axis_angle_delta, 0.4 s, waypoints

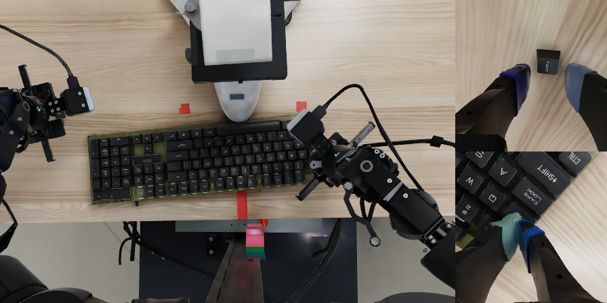R 198 -134 39, 20 17 -96, 70 -71 2, 0. L 281 345 20, 14 3 -99, -96 -24 -14, 26. Camera 147 -7 853, 7 4 -100, -1 -100 -4

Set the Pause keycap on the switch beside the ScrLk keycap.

left position: -0.1 0.0 -0.5; rotation: -0.09 0.45 -0.89 1.6; gripper: 2.5
